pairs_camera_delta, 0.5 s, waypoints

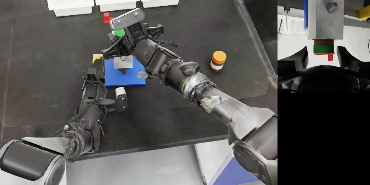R -43 -160 822, -44 -47 76, -87 42 -24, 54. L -111 -75 862, 10 -85 52, 1 -52 -85, 20. Camera 819, 0 -53 -85

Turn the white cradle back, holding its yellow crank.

R: position x=+0 y=-24 z=-41 rotation rx=+0.8 ry=-1.5 rz=+0.2 grip=+1 | L: grip=-3
